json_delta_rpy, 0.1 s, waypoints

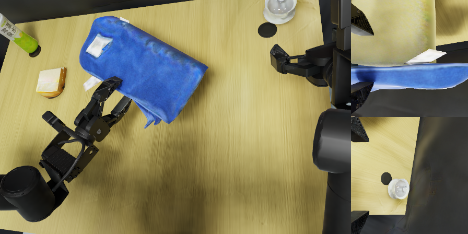R 476 -331 214, 77 21 -60, 25 -97 -2, 108. L 408 101 153, 88 -43 -22, 20 -9 98, 80. Camera 147 -209 712, 29 26 -92, 8 -96 -25

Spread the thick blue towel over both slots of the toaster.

{"left": {"position": {"x": -0.1, "y": 0.0, "z": 5.3}, "rotation": {"roll": -0.4, "pitch": -0.5, "yaw": -0.1}, "grip": 1.00}}
